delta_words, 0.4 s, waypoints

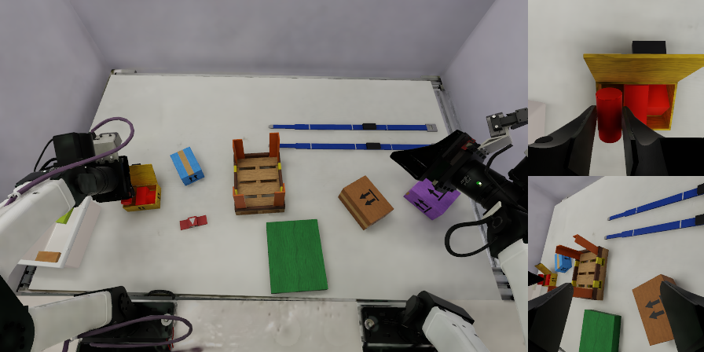R 295 490 286, -45 29 84, 74 65 17, 91. L -359 649 287, -6 87 49, 99 0 12, 24. Camera 706, -1 89 45, 100 1 0

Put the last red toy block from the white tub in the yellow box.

R right 0 tipaway 0 open 1 L right 2 up 2 away 1 cw 1 close 7
